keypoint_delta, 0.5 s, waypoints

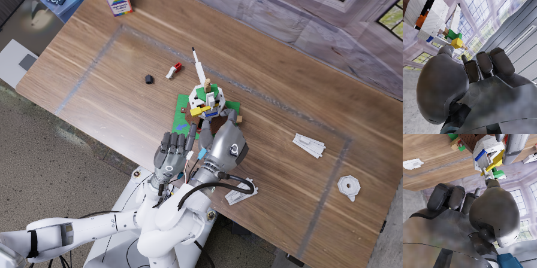R 40 650 198, -16 72 68, -93 11 -35, 24, tips -36 -149 236, -34 -180 237, -13 -152 139, 9 -147 136, 26 -157 126. L -25 707 190, 33 -1 94, 0 -100 -1, 26, tips -35 141 237, -35 175 237, -12 143 142, 9 141 144, 23 151 131. Camera 956, 0 97 23, 100 0 0

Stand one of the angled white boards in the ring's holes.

R482530458545520473563550442t500499500i500501500 L500500500500495500500504500t500501500i500499500m500500500
